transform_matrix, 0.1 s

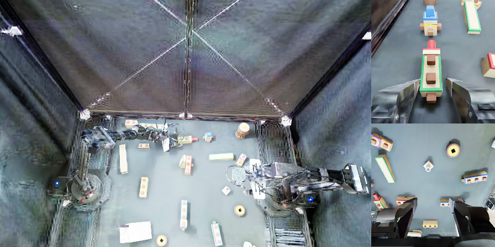R 0 -254 262, 0 29 -96, -100 0 1, 56. L 281 26 18, 10 -81 -58, -99 -12 0, 41. Camera -220 6 1246, 44 0 -90, 3 -100 2
right matrix: -0.005 -1.000 -0.004 0.000 -0.957 0.003 0.290 -0.254 -0.290 0.005 -0.957 0.262; gripper: 0.056
left matrix: 0.070 -0.992 0.102 0.281 -0.577 -0.124 -0.807 0.026 0.814 -0.003 -0.581 0.018; gripper: 0.041

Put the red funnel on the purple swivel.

right matrix: -0.006 -1.000 -0.004 0.000 -0.957 0.004 0.290 -0.254 -0.290 0.005 -0.957 0.262; gripper: 0.055
left matrix: 0.070 -0.992 0.103 0.281 -0.576 -0.124 -0.808 0.027 0.814 -0.003 -0.581 0.017; gripper: 0.000
